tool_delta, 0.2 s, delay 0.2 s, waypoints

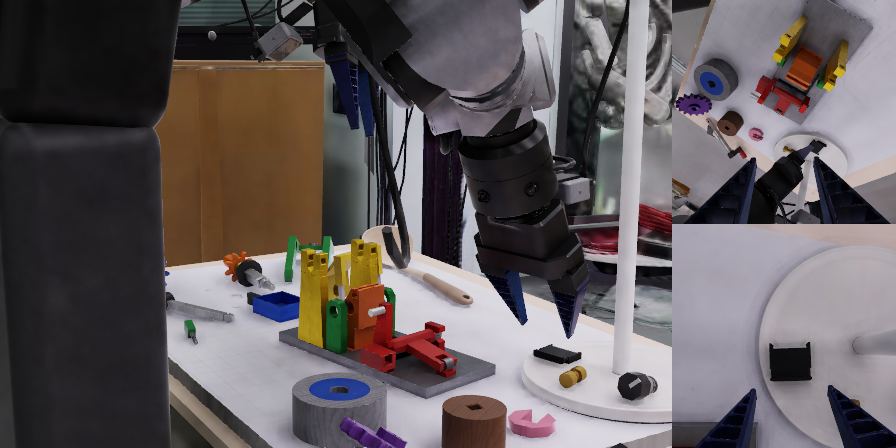R 229 324 1018, 33 89 33, 69 1 -72, 58. L 28 120 1118, 7 94 -33, 38 28 88, 46. Camera 385, 0 21 98, 100 0 0

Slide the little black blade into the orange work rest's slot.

R502499504500500500500 L500500500500500500501
